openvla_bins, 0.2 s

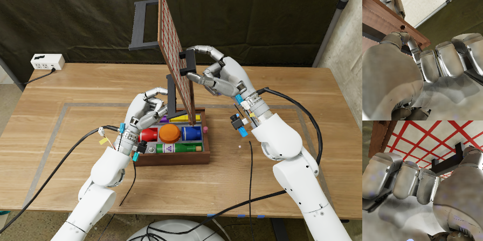R 21 -126 624, -100 -4 -9, 2 80 -61, 67, tips -72 -126 229, -71 -209 229, -31 -147 129, -10 -149 125, 9 -156 118. L -16 -59 716, 97 -17 -18, -3 -81 59, 0, tips -43 161 210, -44 167 213, -20 149 122, 1 151 118, 20 157 110. Camera 889, 0 -59 -80

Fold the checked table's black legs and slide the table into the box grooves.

128 128 128 128 128 128 61 128 128 128 128 128 128 128 128 128 128 128 128 128 128 128 123 122 119 128 128 128 0 128 128 128 128 128 128 128 128 128 128 128 128 128 128 128
